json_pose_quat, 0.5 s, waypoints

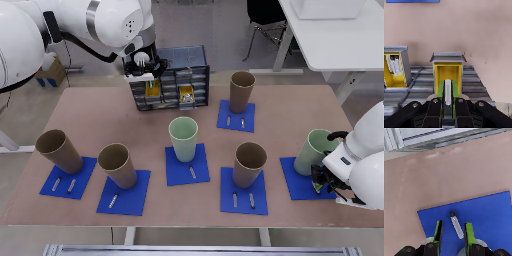R 268 -383 50, -4 1 -100, 24 97 0, 31. L 576 154 201, 7 1 -100, -10 99 0, 8. Camera -2 1 717, 60 2 -80, 0 -100 -2
{"right": {"position": [0.268, -0.383, 0.050], "rotation": [0.019, -0.119, -0.993, -0.003], "gripper": 0.031}, "left": {"position": [0.576, 0.154, 0.201], "rotation": [0.035, -0.052, 0.998, 0.003], "gripper": 0.008}}

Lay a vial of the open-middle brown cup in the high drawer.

{"right": {"position": [0.268, -0.384, 0.031], "rotation": [0.018, -0.112, -0.994, -0.003], "gripper": 0.032}, "left": {"position": [0.574, 0.153, 0.185], "rotation": [0.035, -0.051, 0.998, 0.002], "gripper": 0.000}}
